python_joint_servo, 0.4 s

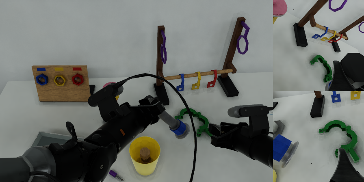R joints 16 103 -26 -13 -42 21, 361 -167 74, 78 36 -51, 26 -93 -26, 30. L joints -43 96 -44 -21 -30 -33, 360 13 174, 79 -51 -35, -16 -72 67, 33. Camera 10 33 579, 70 2 -71, -1 -100 -4
right.servo_j([0.277, 1.806, -0.446, -0.232, -0.731, 0.364])
right.gripper.move(0.030)
left.servo_j([-0.752, 1.678, -0.762, -0.358, -0.519, -0.581])
left.gripper.move(0.033)

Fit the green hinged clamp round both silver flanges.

right.servo_j([0.061, 2.045, -0.455, -0.574, -1.040, 0.033])
left.gripper.move(0.000)
